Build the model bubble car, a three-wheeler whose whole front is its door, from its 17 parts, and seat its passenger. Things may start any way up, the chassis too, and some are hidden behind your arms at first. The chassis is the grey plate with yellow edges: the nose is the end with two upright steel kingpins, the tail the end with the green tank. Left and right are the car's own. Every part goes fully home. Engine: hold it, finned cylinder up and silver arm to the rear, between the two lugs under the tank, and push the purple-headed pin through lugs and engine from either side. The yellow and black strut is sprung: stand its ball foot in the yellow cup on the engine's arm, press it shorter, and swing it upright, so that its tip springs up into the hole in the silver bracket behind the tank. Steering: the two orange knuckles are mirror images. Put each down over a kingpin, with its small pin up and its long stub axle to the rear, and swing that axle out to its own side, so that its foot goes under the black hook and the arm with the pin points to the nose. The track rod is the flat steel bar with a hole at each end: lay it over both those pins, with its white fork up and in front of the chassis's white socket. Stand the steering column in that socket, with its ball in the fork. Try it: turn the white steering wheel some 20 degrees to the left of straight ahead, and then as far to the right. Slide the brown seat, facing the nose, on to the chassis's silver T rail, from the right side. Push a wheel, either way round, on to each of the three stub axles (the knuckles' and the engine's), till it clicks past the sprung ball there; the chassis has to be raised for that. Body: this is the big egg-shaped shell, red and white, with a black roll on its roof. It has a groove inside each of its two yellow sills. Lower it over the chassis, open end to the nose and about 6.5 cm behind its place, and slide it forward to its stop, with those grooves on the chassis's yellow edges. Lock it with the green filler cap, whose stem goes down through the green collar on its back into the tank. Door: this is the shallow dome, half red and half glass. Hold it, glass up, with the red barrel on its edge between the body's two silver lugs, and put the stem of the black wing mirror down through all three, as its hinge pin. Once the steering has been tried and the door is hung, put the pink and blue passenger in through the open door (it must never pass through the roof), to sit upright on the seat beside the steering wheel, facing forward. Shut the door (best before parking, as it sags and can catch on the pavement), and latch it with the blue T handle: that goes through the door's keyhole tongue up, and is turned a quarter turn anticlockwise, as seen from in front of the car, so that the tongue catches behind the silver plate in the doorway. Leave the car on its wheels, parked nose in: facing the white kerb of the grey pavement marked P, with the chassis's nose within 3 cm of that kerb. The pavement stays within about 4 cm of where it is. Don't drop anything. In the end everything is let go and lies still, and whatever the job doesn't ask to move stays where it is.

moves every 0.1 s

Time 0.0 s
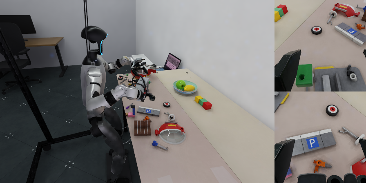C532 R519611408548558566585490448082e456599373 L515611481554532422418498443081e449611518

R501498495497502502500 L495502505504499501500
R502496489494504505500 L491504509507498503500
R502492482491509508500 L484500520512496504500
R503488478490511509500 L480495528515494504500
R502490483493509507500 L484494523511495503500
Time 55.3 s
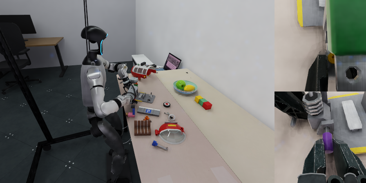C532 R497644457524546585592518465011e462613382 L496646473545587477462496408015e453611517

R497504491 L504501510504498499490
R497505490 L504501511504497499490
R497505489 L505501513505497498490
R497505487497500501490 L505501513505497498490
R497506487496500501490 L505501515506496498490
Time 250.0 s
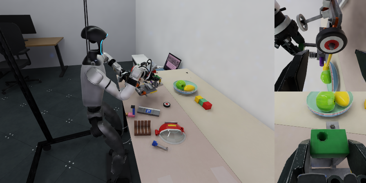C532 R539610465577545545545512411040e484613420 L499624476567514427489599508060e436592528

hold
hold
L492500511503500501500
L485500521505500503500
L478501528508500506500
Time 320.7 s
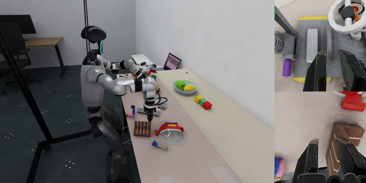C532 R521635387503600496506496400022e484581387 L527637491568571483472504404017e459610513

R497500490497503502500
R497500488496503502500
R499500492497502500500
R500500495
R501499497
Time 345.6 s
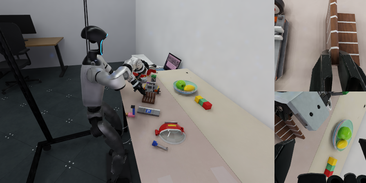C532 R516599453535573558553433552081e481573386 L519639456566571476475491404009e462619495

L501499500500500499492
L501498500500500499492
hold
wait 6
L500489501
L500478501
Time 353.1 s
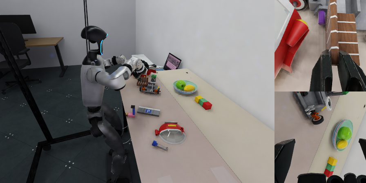C532 R516599453535573558553433552081e481573386 L509635511566571477475493403008e439605525

L501500498
hold
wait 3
L500500498
L500500498
hold
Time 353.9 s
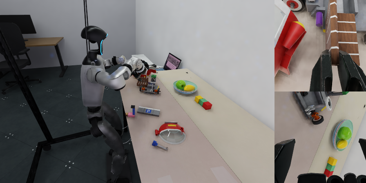C532 R516599453535573558553433552081e481573386 L510635510566571477474493404008e439605524

hold
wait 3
L499499500
hold
hold
hold
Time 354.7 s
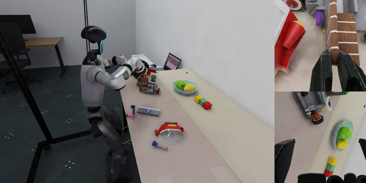C532 R516599453535573558553433552081e481573386 L510635509566571477474493404008e439605524

hold
L503500500
L505500500
L507501499
L506503499
L507503499
L507502499
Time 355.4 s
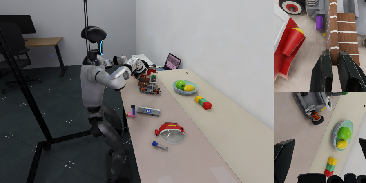C532 R516599453535573558553433552081e481573386 L512635509566571477474493404008e442605524

L512501497
L516501497
L518501496
L518502496
L519502496
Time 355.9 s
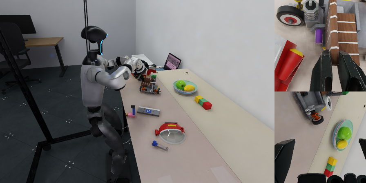C532 R516599453535573558553433552081e481573386 L519635507566571477474492404008e448605522

L519502496
L512501498
L510502498
L510501498
L512502498
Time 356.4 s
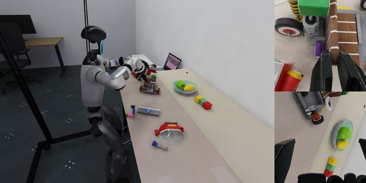C532 R516599453535573558553433552081e481573386 L524635506566571477474492404008e454605520

L509501498
L508501498
L508501498
L509501498
L509501497
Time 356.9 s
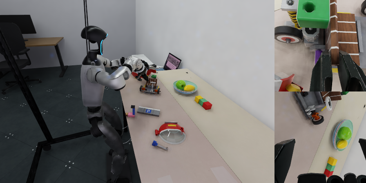C532 R516599453535573558553433552081e481573386 L528635505566571476474492404008e457604518

L506501498
L503500499
hold
hold
hold
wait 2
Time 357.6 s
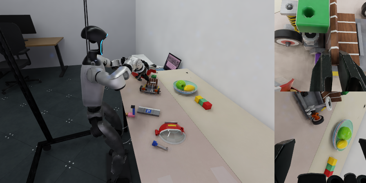C532 R516599453535573558553433552081e481573386 L529635505566571477474493404008e458604518

hold
hold
L501501500500500499514
L501501500500500499511
L500500499500500499508
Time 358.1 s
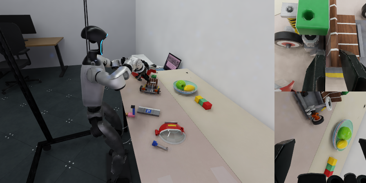C532 R516599453535573558553433552081e481573386 L529635504567571477474493404019e458604518

hold
hold
hold
L494494502
L488488504
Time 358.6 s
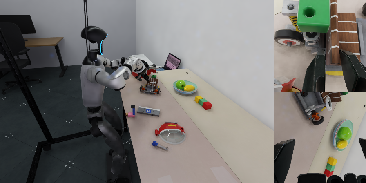C532 R516599453535573558553433552081e481573386 L528635505567571478474494404019e457604518

L484484504
L484482503
L490488501
L496493499
L499498499
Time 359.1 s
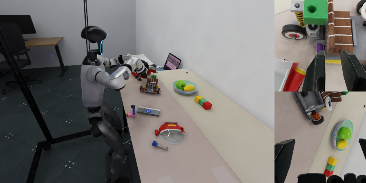C532 R516599453535573558553433552081e481573386 L523630506567571477474494404019e453602521

hold
hold
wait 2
L496497502
L493493503
L494479508505495498517
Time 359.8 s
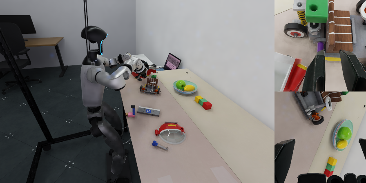C532 R516599453535573558553433552081e481573386 L522628507568571479475495403022e453602521

L496467512509490495517
L497467516510486493509
L498472518509485491500
L499479521509484490500
L499484523508483489500e492504502
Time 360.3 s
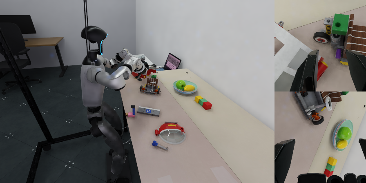C532 R516599453535573558553433552081e481573386 L521616515578563505497511401035e453604521

L498486523508483489500e489503504
L498486522507483489500
L497487520506484489500
L496486523506483488500
L494486524505482488500
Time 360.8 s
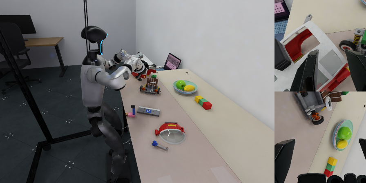C532 R516599453535573558553433552081e481573386 L520611525582548531524520405035e449607521

L493486524505481488500
L491488524504481488500
L490490523504481488500
L490492522502481488500
L490494520501481488500
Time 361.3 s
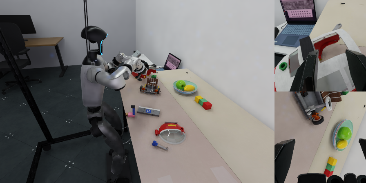C532 R516599453535573558553433552081e481573386 L517607535577533555552517417035e447612518

L493496513500487492500
L493500511499488492500
L493503510498489492500e495507496
L493504510498489492500e495508496
L496503507498492494500
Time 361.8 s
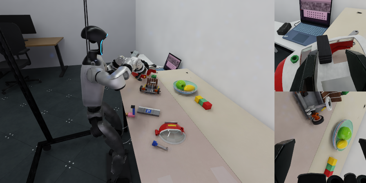C532 R516599453535573558553433552081e481573386 L514607540569526567568507427035e446616516

L497506504498493495500
L497509503497494496500
L497509503497494496500
L497508504497494496500
L498505503499495497500
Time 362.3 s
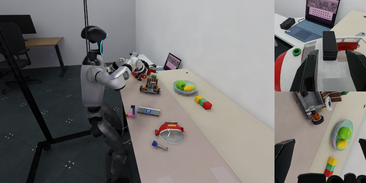C532 R516599453535573558553433552081e481573386 L512610541565525572575498433035e445619513

L499503501
L500502499
L501503498
L501503498
L501503498
